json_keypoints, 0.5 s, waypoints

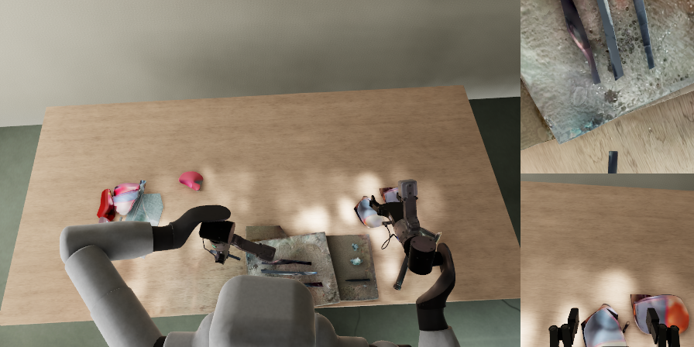R 465 -349 194, 83 10 -55, 14 -99 2, 71. L 310 138 74, -1 -1 -100, -97 24 0, 7. Camera -5 0 1304, 44 3 -90, 4 -100 -1
{"right": {"points": [365.1, -361.2, 259.5, 458.5, -304.0, 192.7, 470.9, -393.8, 194.7]}, "left": {"points": [310.8, 138.3, 194.1, 296.8, 141.0, 74.2, 323.4, 134.5, 74.0]}}

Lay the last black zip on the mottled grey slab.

{"right": {"points": [365.1, -361.2, 259.7, 458.5, -304.0, 192.9, 471.0, -393.8, 194.9]}, "left": {"points": [324.3, 28.1, 192.2, 314.0, 27.9, 72.2, 334.0, 26.4, 72.2]}}
